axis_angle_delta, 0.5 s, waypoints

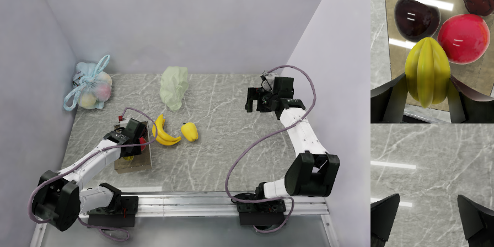R 379 -307 198, 72 12 -69, 12 -99 -5, 87. L 214 261 80, 47 24 -85, 23 -96 -15, 53. Camera -176 36 950, 52 -3 -85, -2 -100 2

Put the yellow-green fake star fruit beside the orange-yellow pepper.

right position: -6.4 0.7 -0.5; rotation: -0.09 0.11 0.99 17.6
left position: 2.3 -10.5 4.6; rotation: 0.22 0.21 -0.95 7.7; gripper: 1.3
